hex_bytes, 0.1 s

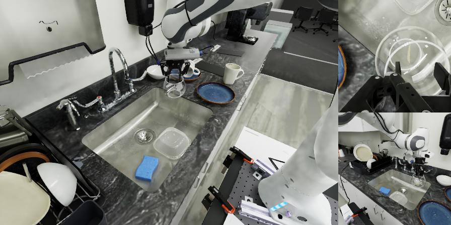R 44 408 706, 1 100 0, -99 1 -16, 52. Camera 543, 3 66 75, 100 -5 0

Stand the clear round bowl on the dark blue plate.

7D67227F07EC8057FE016
